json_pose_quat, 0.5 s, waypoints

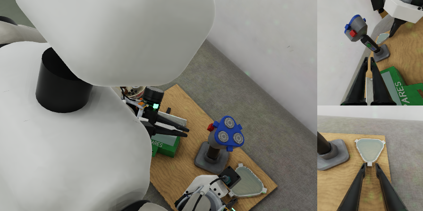R 262 -118 21, 78 -1 -62, 0 -100 1, 21. L 257 42 87, 63 -75 -21, -63 -33 -70, 0. Camera -46 -261 819, 34 44 -83, 79 -61 0
{"right": {"position": [0.262, -0.118, 0.021], "rotation": [0.005, 0.901, 0.004, 0.434], "gripper": 0.021}, "left": {"position": [0.257, 0.042, 0.087], "rotation": [0.022, 0.519, -0.580, 0.627], "gripper": 0.000}}

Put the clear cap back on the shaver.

{"right": {"position": [0.262, -0.118, 0.018], "rotation": [0.004, 0.901, 0.005, 0.434]}, "left": {"position": [0.258, 0.043, 0.087]}}
